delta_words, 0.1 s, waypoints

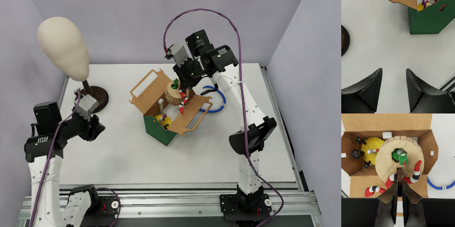R 54 662 544, -47 80 37, 59 -2 81, 7. L -258 702 390, 51 52 69, 79 2 -61, 39. Camera 952, 1 85 53, 100 -1 0

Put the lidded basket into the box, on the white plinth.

R left 1 down 2 away 10 tipaway 2 cw 1 tipright 1 close 7 L right 7 up 4 away 4 tipaway 1 cw 2 tipright 1 open 1
